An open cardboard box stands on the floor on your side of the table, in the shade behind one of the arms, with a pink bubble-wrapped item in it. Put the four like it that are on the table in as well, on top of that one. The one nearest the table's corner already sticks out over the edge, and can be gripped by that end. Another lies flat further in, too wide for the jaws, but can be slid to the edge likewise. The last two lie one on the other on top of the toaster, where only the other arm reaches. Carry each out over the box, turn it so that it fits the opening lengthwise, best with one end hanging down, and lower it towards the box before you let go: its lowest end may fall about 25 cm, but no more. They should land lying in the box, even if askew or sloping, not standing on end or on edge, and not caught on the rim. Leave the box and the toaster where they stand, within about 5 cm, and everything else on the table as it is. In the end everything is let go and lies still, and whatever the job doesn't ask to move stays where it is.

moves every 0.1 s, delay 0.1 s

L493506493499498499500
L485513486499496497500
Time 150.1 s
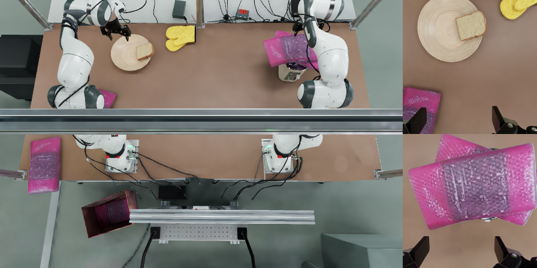C575 R646800467501600494600499495089e633740354 L390799462501600494600499492089e373737348

L474522475498492495500
L467527465498490493500
L459532453499487492500
L454535444500486491500
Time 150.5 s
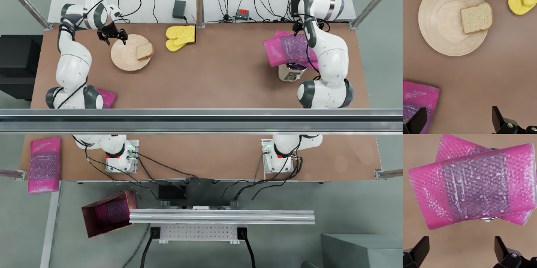C575 R646800467501600494600499495089e633740354 L381808456506599490600495502089e371736343

L451540436501485492500
L449543430501485492500
L450545427502484493500
L451546426503483493500
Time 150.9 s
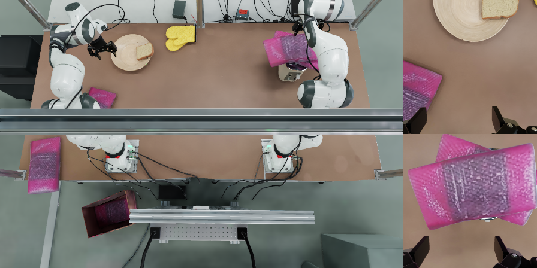C575 R646800467501600494600499495089e633740354 L364821440514598489598489519089e371734330

L453546425503482495500
L455546425503482497500
L457545425503481499500
L457544426503481501500
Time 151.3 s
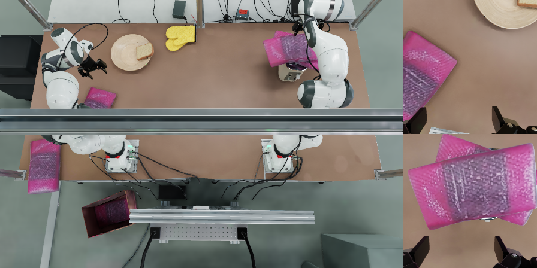C575 R646800467501600494600499495089e633740354 L349836419519598491591486538089e372735317

L456543424502480503500
L454541422500479506500
L454539421498478507500
L454537421496477509500
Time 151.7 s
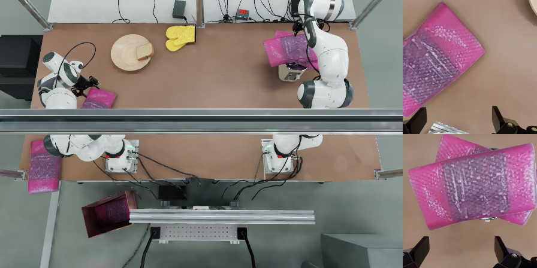C575 R646800467501600494600499495089e633740354 L334850398519598492581489557089e377736307

L455535421495477509500
L455533420494477509500
L455531420493477508500
L455529419492477508500
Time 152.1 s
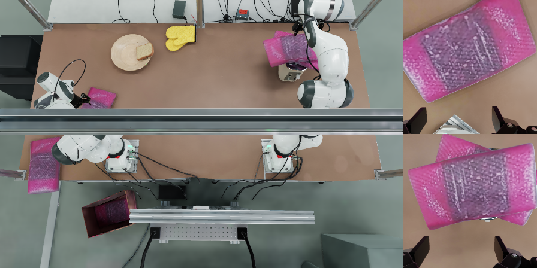C575 R646800467501600494600499495089e633740354 L320861374514598488567500575089e382738304

L455526419491478507500
L455526419491479506500
L455525418491479504500
L455526417490479502500
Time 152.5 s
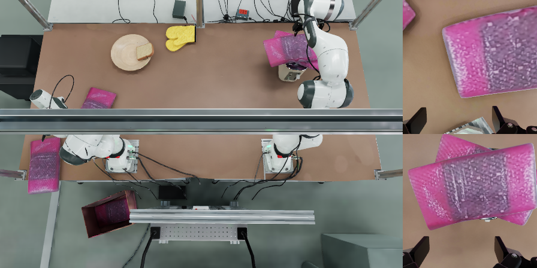C575 R646800467501600494600499495089e633740354 L307868349512598482548510587089e383737307

L456526415490479501500
L455524414490479500500
L455521412491479500500
L456520409491479500500
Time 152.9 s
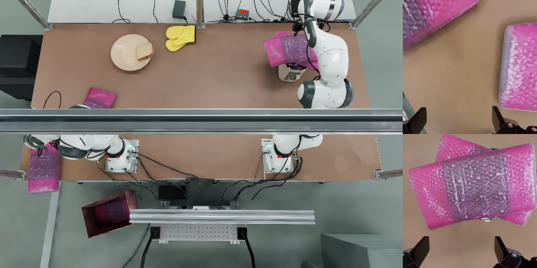C575 R646800467501600494600499495089e633740354 L296875325516596478529517594089e375735314

L456518408493480500500
L457516407494480499500
L455514407497482499500
L452513407500485499500
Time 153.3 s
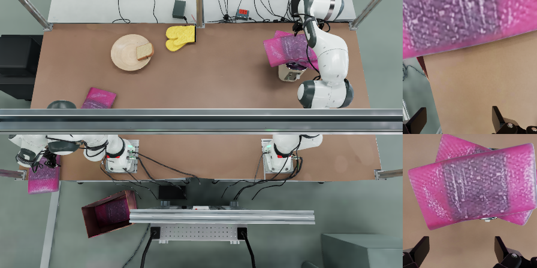C575 R646800467501600494600499495089e633740354 L287879302520596478509521597089e362735317

L452513409505486500500
L453514409509486502500
L458514410513486505500
L462514411517486508500
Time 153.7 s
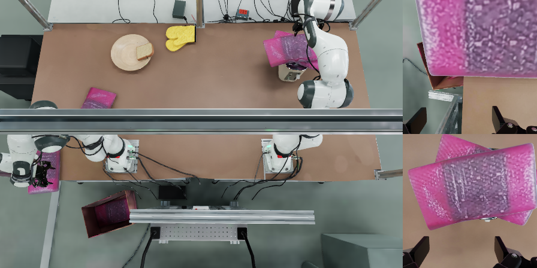C575 R646800467501600494600499495089e633740354 L274881277521597489492513599089e344738318

L470511419520487511500
L475508427523488514500
L481503444525490515500
L483499456526491516500
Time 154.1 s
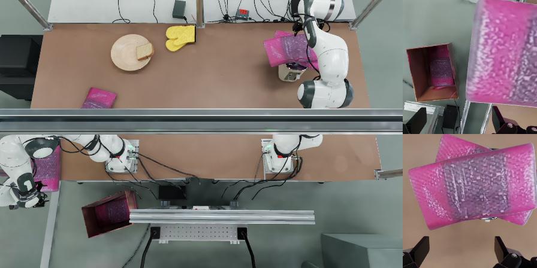C575 R646800467501600494600499495089e633740354 L267885251507599516474487596089e329746310

L486495468523494515500
L488494476521495514500
L489494484518497512500
L490495489515498511500
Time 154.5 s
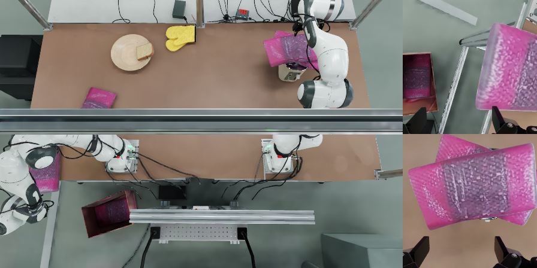C575 R646800467501600494600499495089e633740354 L266884243494593535470465589089e326751301

L491496493510500508500
L492498497506501505500
L492498499503501504500
L491498501502501503500
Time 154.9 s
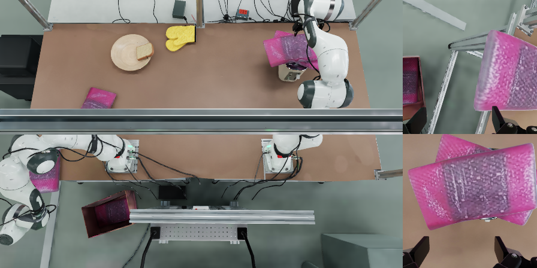C575 R646800467501600494600499495089e633740354 L265883241487589543471455584089e326753296

L493498501502501503500
L494498500502501503500
L496498499
L498499498
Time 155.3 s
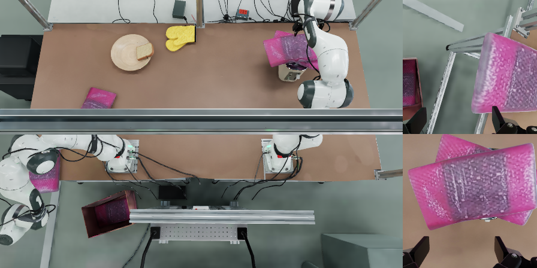C575 R646800467501600494600499495089e633740354 L264883241486588544472453584089e325754296

hold
hold
hold
hold
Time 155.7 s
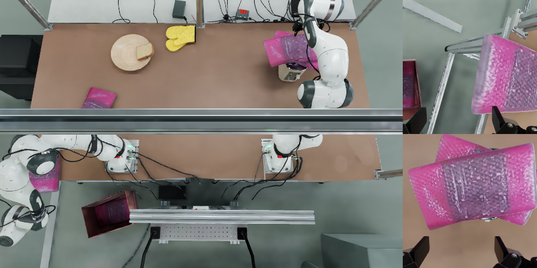C575 R646800467501600494600499495089e633740354 L264883241485588545473452584089e325754295

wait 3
L498503502504501501500
L497506503508501502500
L494511504514501504500
L493516502517501505500
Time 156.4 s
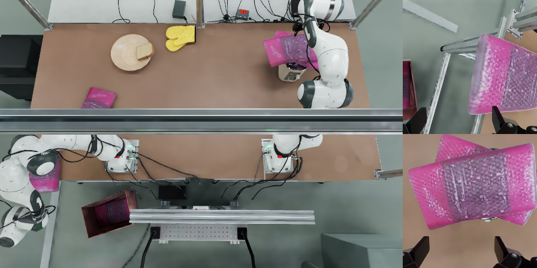C575 R646800467501600494600499495089e633740354 L263883243484584551474446580089e324757292

L490520502522502506500
L488523502524502507500
L486525502527503508500
L485527503528503508500
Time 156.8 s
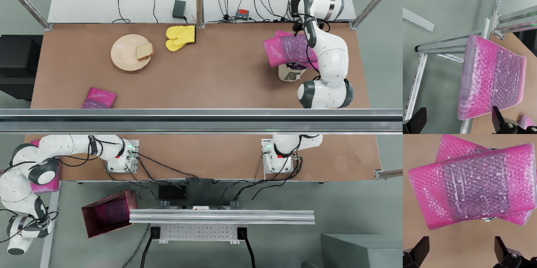C575 R646800467501600494600499495089e633740354 L261886245479570568479429567089e321766283

L485527504529503508500
L485527506529504508500
L486526509527504507500
L487524512526504507500
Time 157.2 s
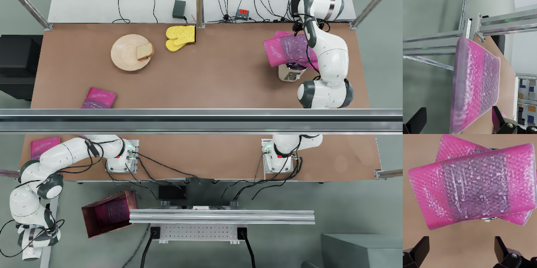C575 R646800467501600494600499495089e633740354 L257893249475540588490408539089e320789268

L487522516523504505500
L488519519522504504500
L487515523518504502500
L487512526516504500500
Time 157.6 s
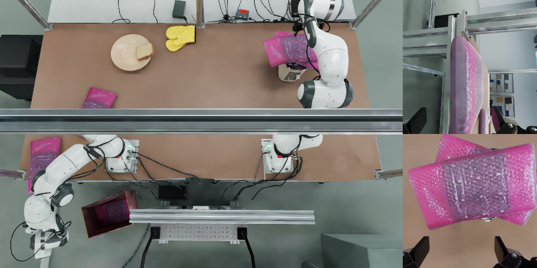C575 R646800467501600494600499495089e633740354 L254898254475518595499402519089e321807261

L487508529512504499476
L487505531510504498476
L488503530508504497476
L490502529507503496493
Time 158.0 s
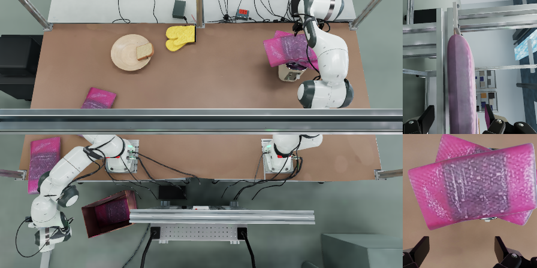C575 R646800467501600494600499495089e633740354 L251901264478503597504400504065e320818261

L493502521505503495460
L496503514503502495460
L498502508501502494460
L499502504501501494460
